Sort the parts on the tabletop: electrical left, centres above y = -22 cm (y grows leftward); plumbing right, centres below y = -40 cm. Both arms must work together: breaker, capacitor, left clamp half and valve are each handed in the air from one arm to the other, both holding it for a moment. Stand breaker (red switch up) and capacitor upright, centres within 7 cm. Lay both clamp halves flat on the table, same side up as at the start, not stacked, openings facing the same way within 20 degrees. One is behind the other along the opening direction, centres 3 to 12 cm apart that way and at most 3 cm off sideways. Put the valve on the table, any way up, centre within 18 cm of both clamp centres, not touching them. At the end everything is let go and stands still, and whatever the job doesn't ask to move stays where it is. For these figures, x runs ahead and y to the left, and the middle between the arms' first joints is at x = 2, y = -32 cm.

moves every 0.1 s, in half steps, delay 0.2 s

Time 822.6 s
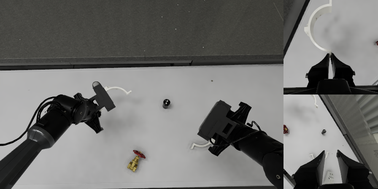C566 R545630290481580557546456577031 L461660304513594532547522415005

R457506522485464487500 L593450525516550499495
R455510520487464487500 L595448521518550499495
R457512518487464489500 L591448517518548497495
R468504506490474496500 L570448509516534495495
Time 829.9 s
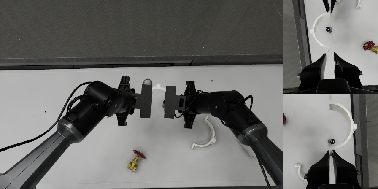C566 R529651305474590534508467594005 L490643304530591530494533406024

R506482468484532505496 L488516469476480495511
R504500468478542507496 L488520467476478495512
R499510470478544507496 L488524465474478497507
R499520472476546505496 L490526465472478497511
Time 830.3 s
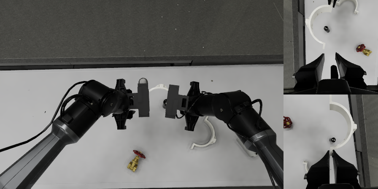C566 R529646301476592533521472594005 L489643301530592524506524403037

R501524472478548503496 L490526465472478497508
R503530472478548503496 L490528463472478497510
R503532472480548503496 L492530464472478497507
R505530474480550501496 L492528462472478499510
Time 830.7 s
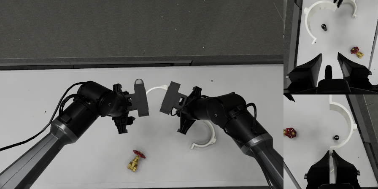C566 R528648297481594528545483588005 L488646297531593518518513403051

R505530476482550499496 L492526462472478499507
R507530476484550499496 L492528462470478499511
R507534478484550499496 L494528462470478499508
R509536478486550497496 L494528460470478499505
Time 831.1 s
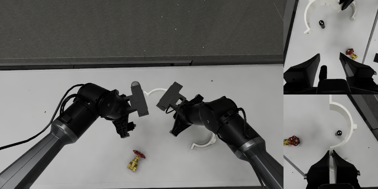C566 R527651294486596524567492574005 L487648293531594513529503404064

R509534480486550497496 L494530460468478498500
R511536481488550495496 L494532458468480498500
R511538481488550495496 L496530458468480498500
R513540481490550494496 L498532456466480500500
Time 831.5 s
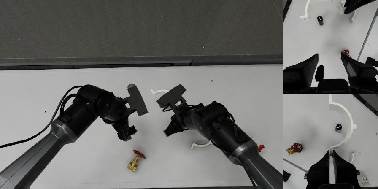C566 R526654290491597521587497550005 L487651289533594506541492409069

R515542483490548494496 L498532456466478500500
R515542483492548492496 L498534454464478502500
R515542485494548492496 L496536454464478502500
R517542485496550492496 L498536454462480502500
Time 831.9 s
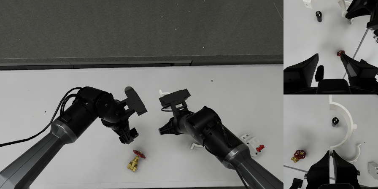C566 R526657288495598519596499527005 L488652286534594502550483415069

R519542485498550492496 L498538452462480502500
R517542487500550492496 L500538450462480502500
R516540491502548492496 L500538450462480502500
R516542493504546492496 L503540448462480502500
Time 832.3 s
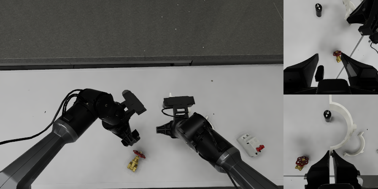C566 R526661285501598518600499498005 L488655282536593496559474423069

R516542493506546492496 L503540448460480502500
R516544493506546492496 L505544446460480504500
R518546493508546492496 L507546446460480504500
R518552495508540492496 L509548448466486504500
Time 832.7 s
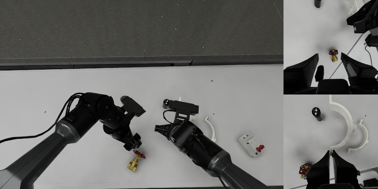C566 R526665283506598519596500471005 L489659277537592489566465433069

R520552497508534490496 L506544452470492504500
R520548499506526490496 L506540458474496503500
R520538499505516488496 L506532460478498503500
R520534501503506488496 L504524462480500503500
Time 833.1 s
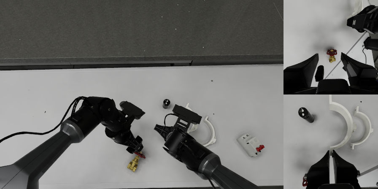C566 R525671282509597522586503450005 L490663275537592485571461441069

R522532501501500486496 L502518464480502503500
R522532501501496486496 L500516466480502503500
R522532499501496486496 L500516466480502503500
R524532499501496486496 L500516466480502503500
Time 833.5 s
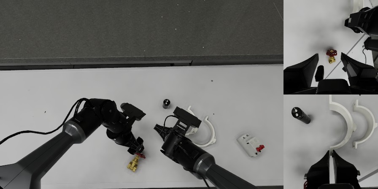C566 R525674283510597523584504445005 L490665274537591484571461442069

R524530499501496486496 L499512470482502503500
R524524499499494486496 L499506478488502503500
R524520499499494486496 L499502486492500502500
R524516497499494486496 L498500494
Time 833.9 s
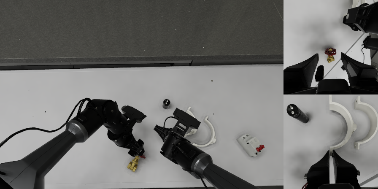C566 R525676283510597523583505445005 L490666271536591478571458444069

R524516497499496486496
R524516497499494486496
R524514499499494486496
R520512499499496490496
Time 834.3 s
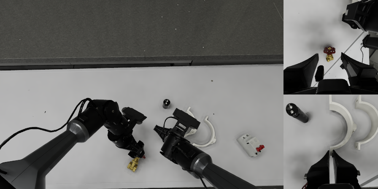C566 R526677283511597523584503446005 L490666270536590476571457445069

R512506499500498494496
R506504498
hold
hold
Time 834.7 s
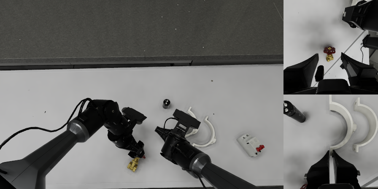C566 R528678283514596524585501447005 L490666270536590476571457445069

hold
hold
R502506500 L504516494
R502512500498500498496 L508530490
R504514500 L512540491
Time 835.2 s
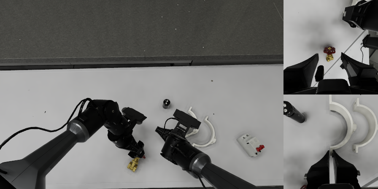C566 R528679283514596524585501447005 L490667270536590476571457445069

R504512500 L518538495
R502508500 L518532497
R502506500 L514520499504504498500
L512516499
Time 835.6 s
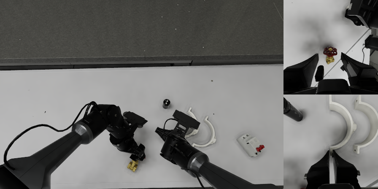C566 R528681282515596523585499448005 L492673268536590475573456447069

L510514499
L510516499
L510516499
R502500500500500500520 L510514499
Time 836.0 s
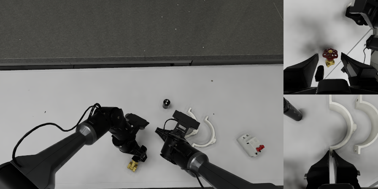C566 R528681282515596523585500448005 L493675267536590475572456447069

R502500500500500500520 L510514499
R502500500500500498514 L508510500504504500492
L506506502504504500492
L504502502
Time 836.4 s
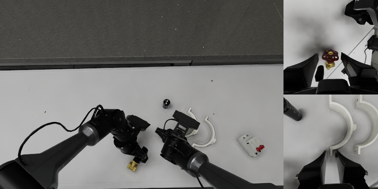C566 R528681282515596523585499448023 L494677266536590474573456447066

L504500504
L504500504504504498500
L504500504
L502500504504502498460
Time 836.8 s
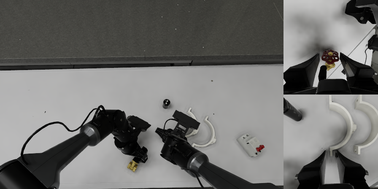C566 R528681283515596523585499448023 L494678266535590474572456446062

L502498502502500500460
L502498502502500500460
L502498502502500500460
L502498502502500500460
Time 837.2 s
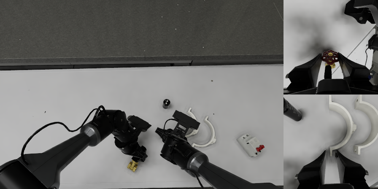C566 R528681283515596523585499448023 L494678266535590475572457445049

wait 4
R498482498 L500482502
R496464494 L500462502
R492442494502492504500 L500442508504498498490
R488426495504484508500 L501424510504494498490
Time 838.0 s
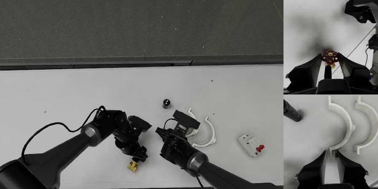C566 R529680283517596523585498447023 L494677267535591476572458445049

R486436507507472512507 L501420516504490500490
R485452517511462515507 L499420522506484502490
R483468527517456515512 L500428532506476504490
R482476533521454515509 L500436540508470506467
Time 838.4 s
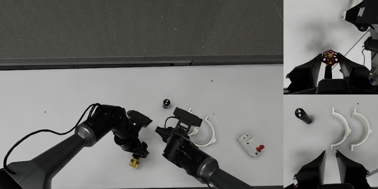C566 R527670283510596527590502457030 L495666270536592482574460446033

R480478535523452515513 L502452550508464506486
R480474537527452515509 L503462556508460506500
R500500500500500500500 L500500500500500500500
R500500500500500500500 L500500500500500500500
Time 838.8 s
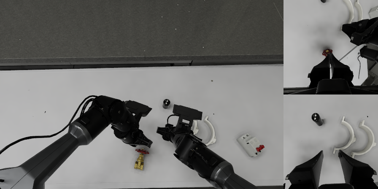C566 R527667287497593536598511481046 L496658278535593493584465459000

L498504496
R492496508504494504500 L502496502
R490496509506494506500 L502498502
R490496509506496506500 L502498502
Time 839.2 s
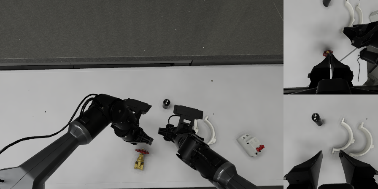C566 R528668286500594534597507478046 L496659277534594492583466457000

R490478503506496506500 L502498502500498498514
R490460496506496506500 L502498504500498498505
R502440496506494506500 L502498504
R512428497506494506500 L500498504
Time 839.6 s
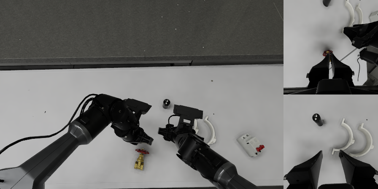C566 R528665286499593535598508479046 L496659277534594492584466457003

R525430513510490508500 L500498502500498500505
R539440530514490509500 L500498502500498500505
R548450542518490507500 L502504494498496508500
R546454546520490505500 L503510486497492516500
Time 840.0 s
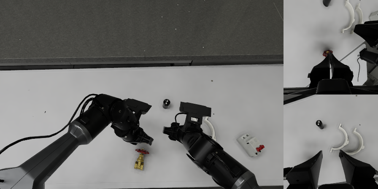C566 R534656287496592538598511483046 L496658277534594492584466458000

R526464537518490505500 L501512484497494516500
R518466531518492505500 L497518478497494524517
R515466527518492507500 L495520478499492528517
R509470524516494507500 L495516482499494524509
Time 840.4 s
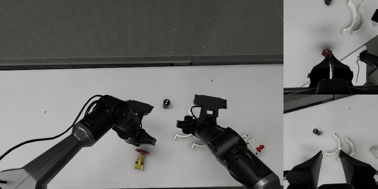C566 R541652291496591542599511487046 L497659275529595493588470462008

R499478520514496507500 L493516484501492526536
R489486515510496506500 L493516484504488530535
R487488513510498508500 L495520484508486534540
R487488513510498508500 L495522486510484535527
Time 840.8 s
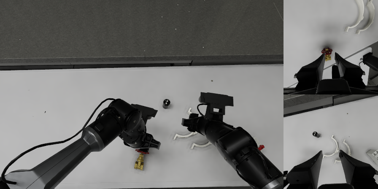C566 R543650292495589545599511489046 L498661272516599495593483468055

R487488515510498508500 L490518494509490526515
R489490513508498506500 L488518497505494518500
R494494508506498504500 L486520499503498514500
R496496504 L484522499503500514500
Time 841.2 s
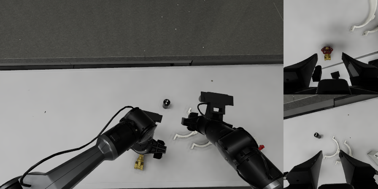C566 R542649293493588547599514490046 L499663270506600499596494474076

L484524499503500514500
L484526499503500514500
L484522499503502512500
L484518499503504510500
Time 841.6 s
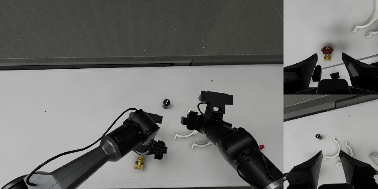C566 R542648294491587548598515491046 L499665270503600499597497477076

L484514501503504510500
L484512501504504508500
L484512501504504508500
L484510501504504508500
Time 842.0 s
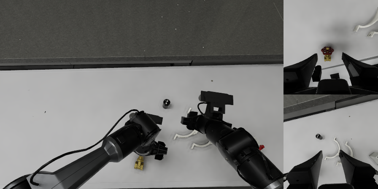C566 R542648294491587549598515491046 L499666270503600500597497477076

L488508501502504508500
L492504502
L496502500
hold
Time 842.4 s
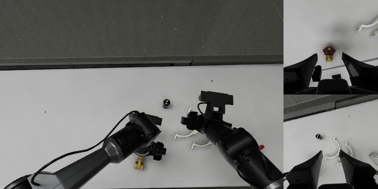C566 R542648294491587549598515491046 L497667270499600501597501476076

hold
hold
hold
hold
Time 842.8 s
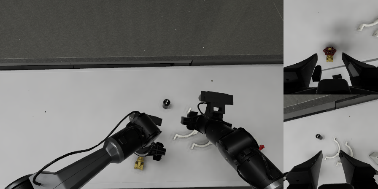C566 R542648294491587549598515491046 L497667270499600501597502475076

hold
hold
hold
hold
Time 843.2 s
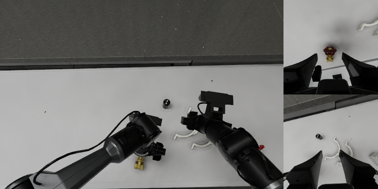C566 R542648294491587549598515491046 L497667270498600500597502475076

hold
L498516500
L498532500
L500542500
L500544500
L500540500
L500526500
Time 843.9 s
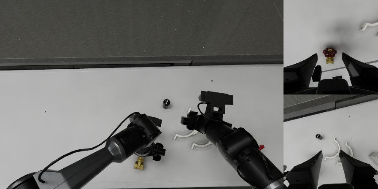C566 R542648294491587549598515491046 L497672270498600500597502475076

L498522500
L498520498
L498522498
L498522498
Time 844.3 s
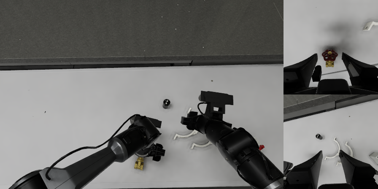C566 R542648294491587549598515491046 L497675270498600500597502475076

L498522500
L498522500
L498516500500500498490
L498510498500500498490
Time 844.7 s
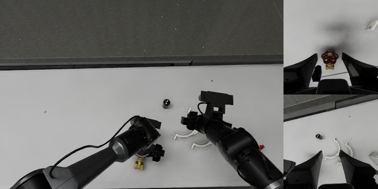C566 R542648294491587549598515491046 L497678270498600500597502475076

L498506498500500498495
L498506500
L498504500
L498504500
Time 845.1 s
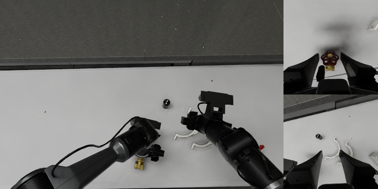C566 R542648294491587549598515491046 L497678270498600500597502475066

L498504500500500500460
L498502500500500500460
L500500500500500500460
L500500500500500500460
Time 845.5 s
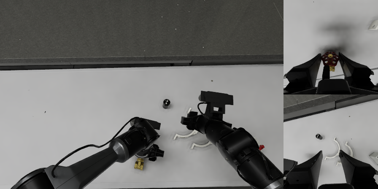C566 R542648294491587549598515491046 L497679269499600501597502475053

L500500500500500500460
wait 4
R496500508504492496500 L500482500
R489502513510484493500 L498462500
R485502519517472489500 L505444516504490496490
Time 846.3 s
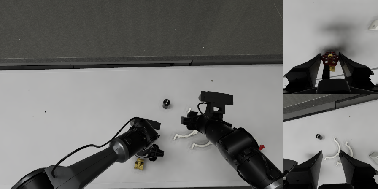C566 R542648294491587549599515491046 L497679269499600501597502475053

R483504523521466485500 L512428533508480490490
R481502525525462481500 L523428551515468485490
R481500525525462481500 L525436561515460483490
R479500523527462479506 L525448567515456483490
